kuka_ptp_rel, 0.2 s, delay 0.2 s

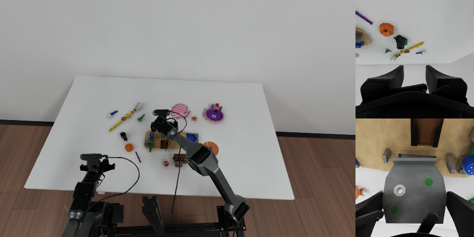R joints 45 136 -121 -25 63 53, 452 26 90, 48 -9 -88, 0 100 -10, 95. L joints -2 34 -14 7 20 -6, 217 315 175, 81 8 -58, -7 100 4, 34. Camera -156 -22 1053, 57 -2 -82, 1 -100 3

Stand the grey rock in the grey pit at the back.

R: PTP_REL {A1 0.63, A2 0.04, A3 1.59, A4 -2.16, A5 -1.22, A6 1.85}
R: GRIP(54.1)
L: PTP_REL {A1 0.00, A2 0.00, A3 0.00, A4 -0.10, A5 0.00, A6 0.00}
L: GRIP(35.2)
